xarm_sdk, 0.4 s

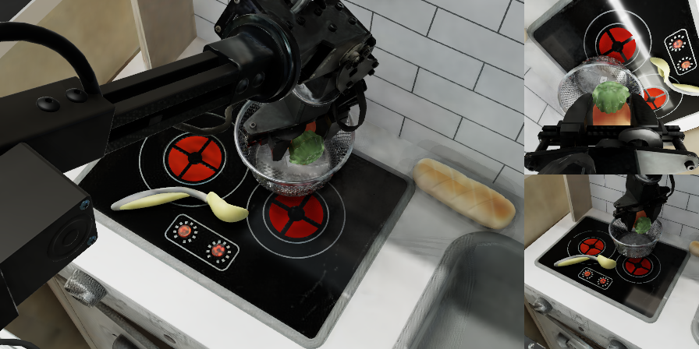R 323 -22 100, 11 18 -98, -83 56 0, 37. Camera 21 -168 606, 43 26 -86, 51 -86 0
arm.set_servo_cartesian([323.0, -22.2, 100.3, 179.7, 12.2, -124.0])
arm.set_gripper_position(558)

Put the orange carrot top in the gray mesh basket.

arm.set_servo_cartesian([348.4, -5.3, 72.3, 179.3, 11.9, -124.0])
arm.set_gripper_position(0)
